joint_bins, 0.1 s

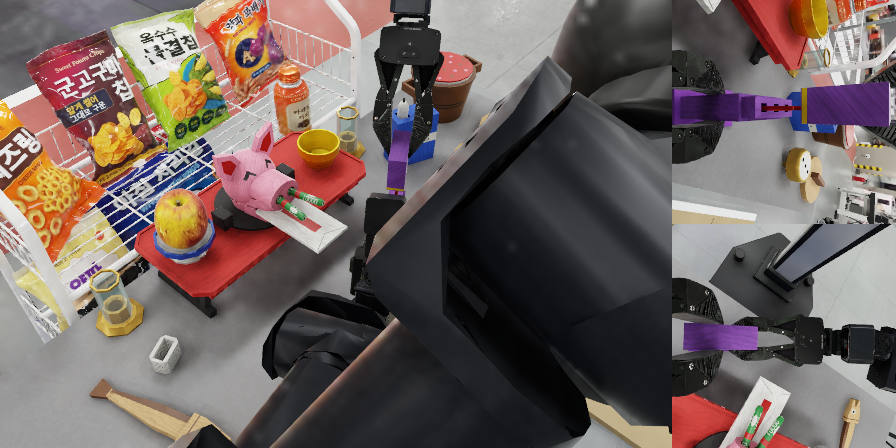R joints -100 -65 114 -115 -28 9 64, 336 -159 196, -25 43 -87, 87 50 -1, 25. L joints -30 38 -85 -106 37 7 13, 319 -128 55, 43 -80 -42, -88 -47 -1, 25. Camera -13 426 726, 44 -55 -71, -78 -62 0

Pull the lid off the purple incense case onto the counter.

128 128 128 128 128 128 128 0 128 128 128 128 128 128 128 0
